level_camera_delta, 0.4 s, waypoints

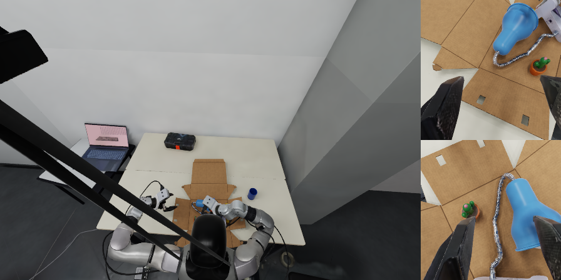R -22 895 332, -62 71 34, 48 -1 88, 53. L -200 857 358, 74 58 33, 40 0 -92, 69. Camera 1034, 0 72 69, 100 0 0

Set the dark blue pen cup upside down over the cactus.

R654494545509536510501 L500500500500500500501
